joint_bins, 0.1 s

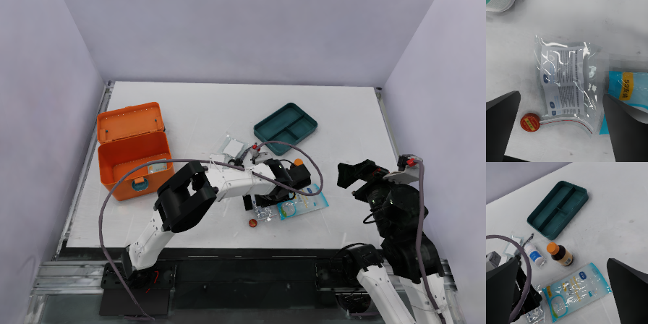R joints 14 16 37 -33 14 28, 205 -280 267, 98 -1 -19, -8 -90 -42, 86. L joints -65 124 96 -58 -29 -79, 227 -50 43, 46 17 -87, 27 -96 -4, 86. Camera -185 39 940, 52 -3 -85, -1 -100 3

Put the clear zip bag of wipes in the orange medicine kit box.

128 128 128 128 128 128 255 128 128 128 128 128 128 255
